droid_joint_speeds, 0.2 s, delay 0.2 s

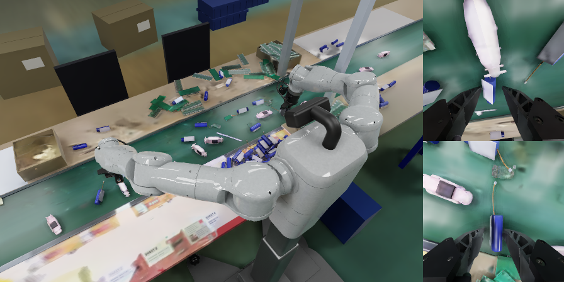R joints -16 -31 -7 -61 68 55 25, 473 -443 14, 13 5 -99, 25 -97 -1, 39. L joints 2 -46 42 -40 82 -36 21, 572 462 16, 35 0 -94, 16 99 6, 41. Camera -264 496 1050, 56 -35 -75, -53 -85 0

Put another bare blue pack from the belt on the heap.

[0.00, 0.00, -0.01, 0.00, 0.01, 0.00, 0.00, 0.50, 0.00, 0.00, 0.00, 0.00, 0.00, 0.00, 0.00, 0.47]
